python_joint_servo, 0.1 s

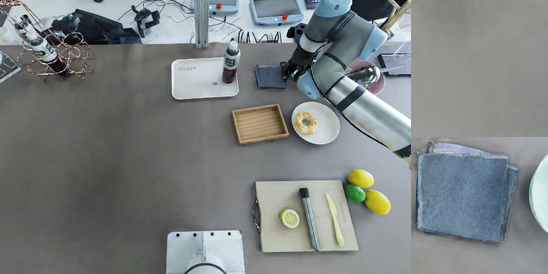R joints 59 -51 73 -85 126 34, 680 -359 131, -1 -1 -100, 10 -99 1, 40. L joints -88 -86 -97 -89 -130 -2, 466 835 228, -1 11 -99, -1 -99 -11, 88. Camera 175 -4 810, 36 -1 -93, -2 -100 0
right.servo_j([1.029, -0.895, 1.267, -1.483, 2.202, 0.596])
right.gripper.move(0.040)
left.servo_j([-1.533, -1.508, -1.697, -1.550, -2.263, -0.039])
left.gripper.move(0.088)

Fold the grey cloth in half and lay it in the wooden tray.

right.servo_j([1.004, -0.821, 1.188, -1.450, 2.192, 0.630])
